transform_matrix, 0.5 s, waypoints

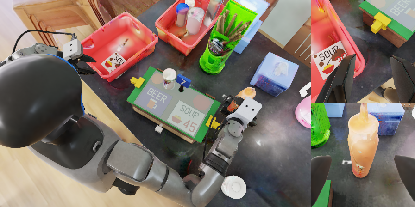R 333 -366 162, 89 -12 -44, -15 -99 -2, 75. L 228 155 200, 44 -65 -62, -82 -57 2, 40. Camera -4 -202 809, 31 15 -94, 43 -90 -1
right matrix: 0.436 -0.145 0.888 0.333 -0.082 -0.989 -0.122 -0.366 0.896 -0.020 -0.443 0.162; gripper: 0.075
left matrix: 0.368 -0.818 0.442 0.228 -0.495 -0.575 -0.651 0.155 0.787 0.021 -0.617 0.200; gripper: 0.040

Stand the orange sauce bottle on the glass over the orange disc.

right matrix: 0.419 -0.143 0.896 0.390 -0.088 -0.989 -0.117 -0.372 0.904 -0.029 -0.428 0.134; gripper: 0.076
left matrix: 0.368 -0.818 0.442 0.228 -0.495 -0.575 -0.652 0.155 0.787 0.022 -0.616 0.200
